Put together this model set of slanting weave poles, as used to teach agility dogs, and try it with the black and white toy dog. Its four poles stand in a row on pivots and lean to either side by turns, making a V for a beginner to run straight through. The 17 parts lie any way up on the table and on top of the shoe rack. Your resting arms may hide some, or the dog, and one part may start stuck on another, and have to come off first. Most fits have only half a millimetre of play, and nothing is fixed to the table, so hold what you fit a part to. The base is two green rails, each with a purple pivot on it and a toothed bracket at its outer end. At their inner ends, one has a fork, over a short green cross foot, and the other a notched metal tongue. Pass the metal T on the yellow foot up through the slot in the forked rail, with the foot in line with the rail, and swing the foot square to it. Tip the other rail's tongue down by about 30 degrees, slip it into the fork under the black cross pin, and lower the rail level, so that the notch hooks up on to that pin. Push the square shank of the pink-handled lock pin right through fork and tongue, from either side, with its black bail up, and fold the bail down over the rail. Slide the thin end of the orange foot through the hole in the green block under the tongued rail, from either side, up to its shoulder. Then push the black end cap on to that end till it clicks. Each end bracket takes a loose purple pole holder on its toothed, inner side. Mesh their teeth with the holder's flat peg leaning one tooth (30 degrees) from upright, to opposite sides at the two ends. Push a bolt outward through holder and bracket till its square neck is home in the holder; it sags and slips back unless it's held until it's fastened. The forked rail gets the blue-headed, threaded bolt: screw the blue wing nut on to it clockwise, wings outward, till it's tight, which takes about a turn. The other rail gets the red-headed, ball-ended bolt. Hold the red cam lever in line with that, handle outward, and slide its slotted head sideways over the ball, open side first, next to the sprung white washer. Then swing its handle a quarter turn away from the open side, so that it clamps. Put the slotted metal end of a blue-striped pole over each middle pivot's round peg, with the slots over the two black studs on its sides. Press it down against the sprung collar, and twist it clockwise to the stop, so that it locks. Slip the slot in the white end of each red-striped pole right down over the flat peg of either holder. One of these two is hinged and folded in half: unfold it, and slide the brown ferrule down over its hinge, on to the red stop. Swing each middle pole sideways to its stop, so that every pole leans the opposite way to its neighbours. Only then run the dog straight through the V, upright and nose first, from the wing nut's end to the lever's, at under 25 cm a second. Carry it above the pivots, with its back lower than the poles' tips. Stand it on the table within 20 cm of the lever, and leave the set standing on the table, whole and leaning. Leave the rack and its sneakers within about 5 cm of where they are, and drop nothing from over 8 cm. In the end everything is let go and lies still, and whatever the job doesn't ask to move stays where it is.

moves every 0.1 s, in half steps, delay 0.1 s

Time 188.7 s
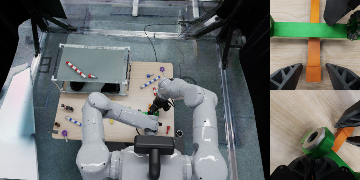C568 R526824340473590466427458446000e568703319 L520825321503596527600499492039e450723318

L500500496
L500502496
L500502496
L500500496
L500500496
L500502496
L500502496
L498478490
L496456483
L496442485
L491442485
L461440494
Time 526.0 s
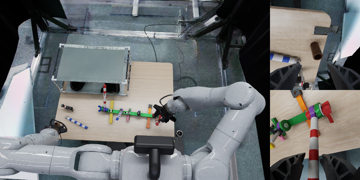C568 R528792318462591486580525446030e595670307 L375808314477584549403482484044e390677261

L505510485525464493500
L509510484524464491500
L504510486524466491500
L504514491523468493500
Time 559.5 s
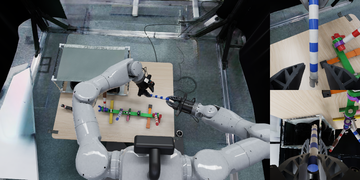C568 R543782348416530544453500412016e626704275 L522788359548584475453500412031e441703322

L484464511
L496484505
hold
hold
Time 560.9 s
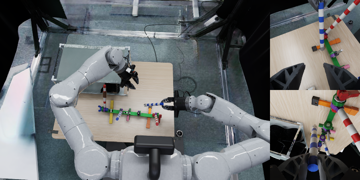C568 R532774336427566514504525403016e626693277 L496764362548584475453500412031e422690315

R458462471518458460490 L443446506
R458462471518458458490e471468551 L452454505
R458462471518458458490e461464559 L461462505
R456464470516460463490 L479478504
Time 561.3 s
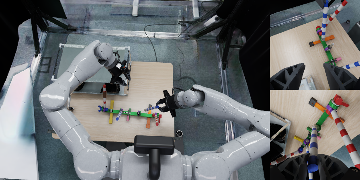C568 R524768329448585504540528413016e620686286 L486755362548584475453500412031e417687311

R462468472515464465490 L494492504
R467472477513466464490
R466472478513466466490
R460474481514468469490 Le504480500
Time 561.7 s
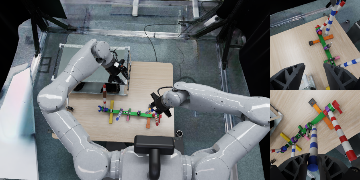C568 R518763323470595501566521428016e608676298 L485754363548584475453500412031e417685310

R456478481514470469490 Le506476501
R443484486510476476490 L493502501
R430490496509482484490
R436498501505492493490
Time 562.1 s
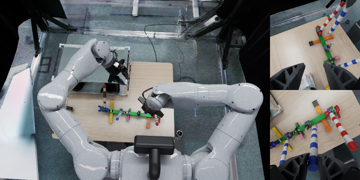C568 R507760320487599504580513441016e592669308 L485754363548584475453501412031e417683311

R445502502
R471504502
R487502501 Le504488502
Le504488502
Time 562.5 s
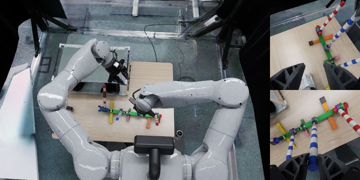C568 R501760320488599505581513442016e584668312 L485754363548584475453501412031e417683311

hold
hold
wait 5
R499506502
R499512502
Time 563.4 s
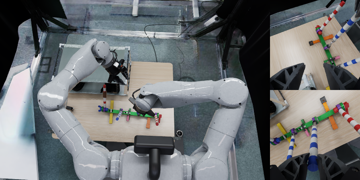C568 R500760321487599505580513442016e583669312 L485754363548584475453501412031e418682311

R502512501
R504512502
R501514503498502499490
R501512503
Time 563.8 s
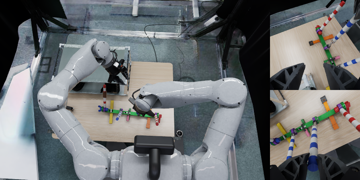C568 R500762321487599505580513442016e583670312 L485754363548584475453501412031e418682311

R502508501
hold
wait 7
R500498500502502501490
hold
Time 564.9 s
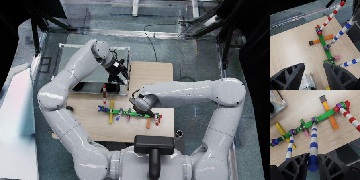C568 R500763321487599505580513441016e583670313 L485754363548584475453501412031e418682311

hold
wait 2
R501502503
R500504504
R500506504
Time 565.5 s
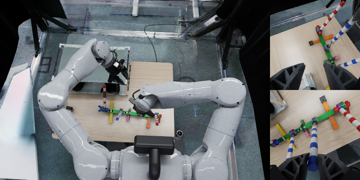C568 R500763321487599505579514441016e583670313 L485754363548584475453501412031e418682311

R500508504
R501510503
R501510503
R499506502
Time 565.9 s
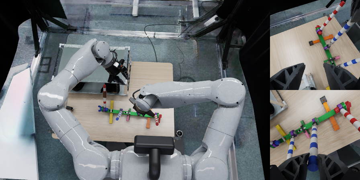C568 R501764322487599505579514441016e583671313 L485754363548584475453501412031e418682311

hold
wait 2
R501510503
R502518505
R502522505498502499490
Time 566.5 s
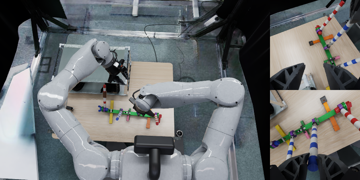C568 R501766322487599505579514441016e582672313 L485754363548584475453501412031e418682311

R500520504
R500516504
R501514503
R503514503
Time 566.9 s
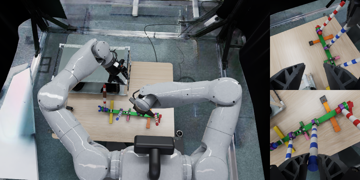C568 R500769323487599505579513440016e582674314 L485754363548584475453501412031e418682311

R503514503
R501510503
R501508503
R502506501
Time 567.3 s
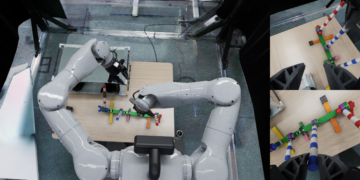C568 R501771324487599505579513440016e581675314 L485754363548584475453501412031e418682311

hold
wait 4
R500504500
R499508502
R499510502
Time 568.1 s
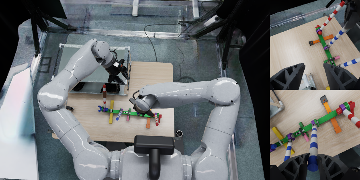C568 R501772324487599505579513440016e581675315 L485754363548584475453501412031e418682311

R501510503
R500506500500518504490
R500502500500532509490
R501502498502536510490
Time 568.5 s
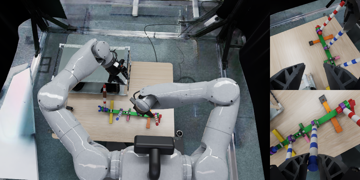C568 R501773324485599507571515431016e583678315 L485754363548584475453501412031e418682311

R501502498502538510490
R500502500500538511490
R500502500500536511490
R500502500501520507490e512512497
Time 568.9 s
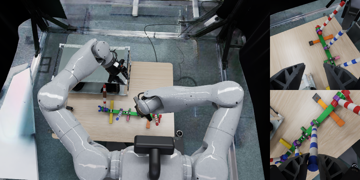C568 R501773324481597512549520415016e588683314 L485754363548584475453501412031e418682311

R501502498501506503490e501494498
hold
hold
hold
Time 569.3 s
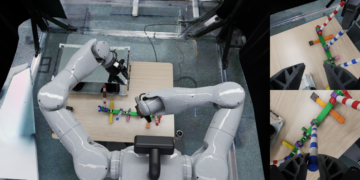C568 R500773324480597513547521414016e590685313 L485754363548584475453501412031e418682311

hold
R502502501500516504490
R502502501500532509490
R500502500500538511490
R500502500500536511490e496472498
R504502502503534508490
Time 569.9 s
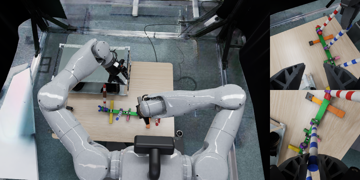C568 R500773324477595518522524405016e592688313 L485754363548584475453501412031e418682311

R504502502503534508490
R503502499502534510490e504510500
R502502501502536510490e504516500
R502502501502536510490
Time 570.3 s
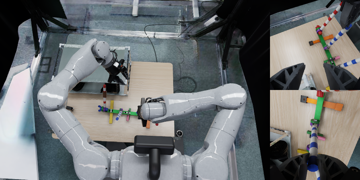C568 R500773324476593526495526404016e591687313 L485754363548584475453501412031e418682311

R502500501500536509490
R503500499500536509490e487492505
R501502498500536509490e479478508
R503500499502528505490
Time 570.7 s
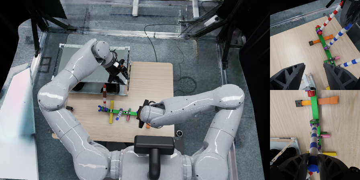C568 R500773325477591533468525409016e590689313 L485754363548584475453501412031e418682311

R501498498502522505490
R501498498501512503490
hold
hold
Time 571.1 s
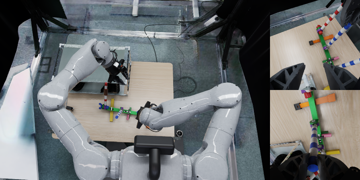C568 R501773325479591536459525413016e588688314 L485754363548584475453501412031e418682311

hold
hold
hold
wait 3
R501496513490500502490
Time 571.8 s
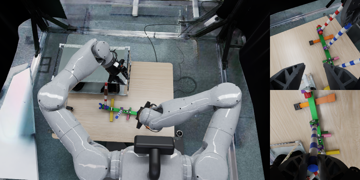C568 R501773324479591536459525413016e589688314 L485754363548584475453501412031e418682311

R503494528481500503490
R507494540479502504490
R508494541479502504490e510470491
R508496541480502502490e502464495
